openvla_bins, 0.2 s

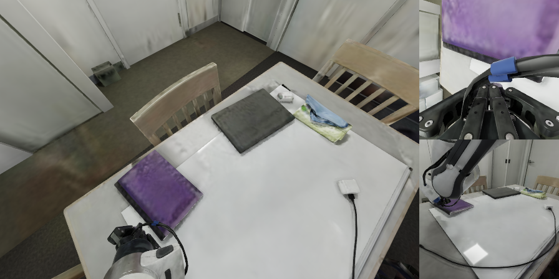R -201 251 405, -39 5 92, 74 61 28, 0. Camera 544, 0 -45 -89

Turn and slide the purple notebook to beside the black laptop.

118 126 130 133 124 125 0
